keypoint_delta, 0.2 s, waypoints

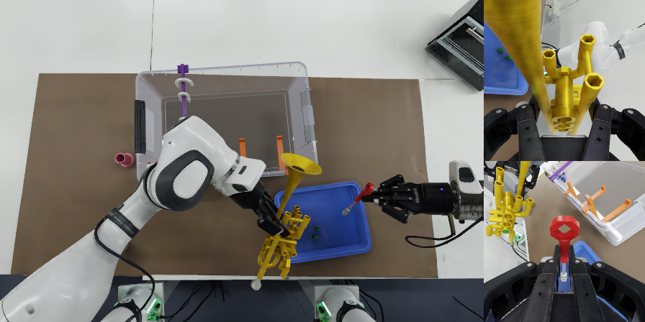R 335 599 -15, -85 52 2, 31 49 81, 12. L 106 576 -84, 66 44 -61, 4 -83 -55, 57. Camera 891, 1 99 13, 100 -1 0

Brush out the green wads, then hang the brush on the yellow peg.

R502545486483451496468438480 L522488482460573514476493482
